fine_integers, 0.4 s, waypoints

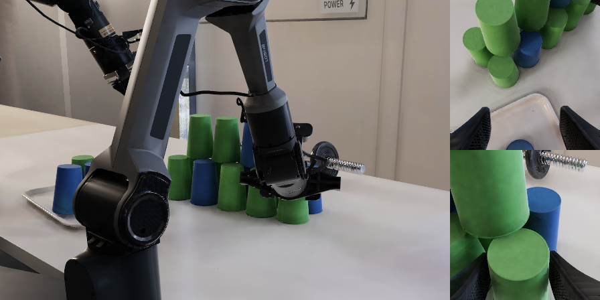R 429 -214 60, 78 45 -44, 50 -87 0, 49. L 303 50 199, 40 -28 -87, -54 -84 3, 58. Camera -298 -728 321, 71 67 -21, 68 -73 0
42886,-21359,6007,-23709,-6277,-14870,4908,30302,5049,19884,27763,-7974,7099,5800

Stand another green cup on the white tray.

42872,-21353,6003,-23696,-6271,-14886,4472,39398,2444,20815,29121,-6998,5705,5902
